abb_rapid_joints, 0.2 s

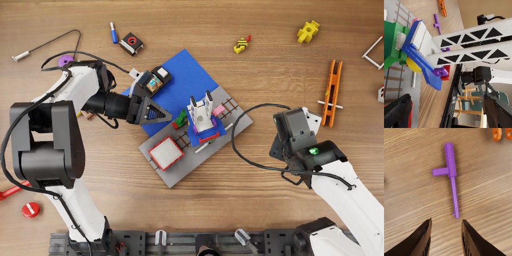R joints 17 68 35 -38 16 37, 239 -225 85, 38 -18 -91, -40 -92 2, 30. L joints 1 117 75 -76 70 45, 301 96 145, -14 -95 -29, -30 -24 92, 68. Camera 29 21 890, 31 1 -95, -1 -100 -1
T_ROB_R: MoveAbsJ [17.1,67.8,35.1,-38.4,16.3,37.5], vmax, fine, tool0;
T_ROB_R: g_MoveTo 29.7;
T_ROB_L: MoveAbsJ [0.9,117.5,74.6,-75.9,70.1,45.5], vmax, fine, tool0;
T_ROB_L: g_MoveTo 68.0;

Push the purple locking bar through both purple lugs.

T_ROB_R: MoveAbsJ [12.9,75.0,38.5,-38.6,12.8,28.6], vmax, fine, tool0;
T_ROB_R: g_MoveTo 23.2;
T_ROB_L: g_MoveTo 67.6;
